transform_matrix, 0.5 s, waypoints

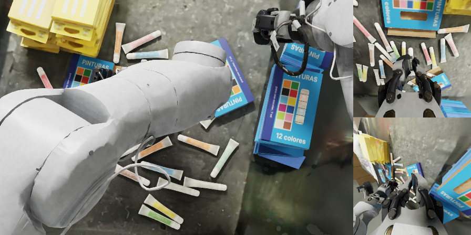R 558 -90 132, 20 55 -81, 14 -83 -53, 0. L 415 88 52, 1 36 -93, 100 -3 -1, 4. Camera 234 4 1051, 16 2 -99, 13 -99 0
right matrix: 0.969 0.145 0.199 0.558 0.012 -0.835 0.551 -0.090 0.246 -0.531 -0.811 0.132; gripper: 0.000
left matrix: 0.034 0.999 0.007 0.415 0.932 -0.034 0.361 0.088 0.361 -0.005 -0.933 0.052; gripper: 0.004

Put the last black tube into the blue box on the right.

right matrix: 0.969 0.145 0.200 0.561 0.015 -0.842 0.540 -0.085 0.246 -0.520 -0.818 0.122
left matrix: -0.428 0.885 -0.184 0.417 0.838 0.464 0.285 0.077 0.338 -0.032 -0.941 0.051; gripper: 0.003
